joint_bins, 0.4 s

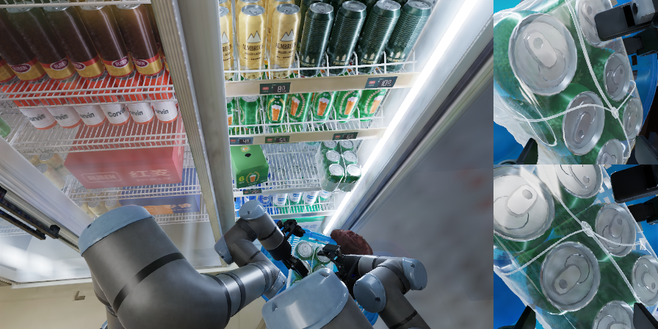R joints 28 -98 147 -121 -60 162, 337 -276 -51, 32 48 -82, 67 50 55, 88. L joints 44 -68 126 -157 -132 0, 304 -179 -46, -42 -54 -73, -60 -43 67, 88. Camera 73 2 890, 60 0 -80, -1 -100 0

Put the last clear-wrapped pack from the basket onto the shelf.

130 124 125 135 127 131 254 129 124 128 131 128 125 255
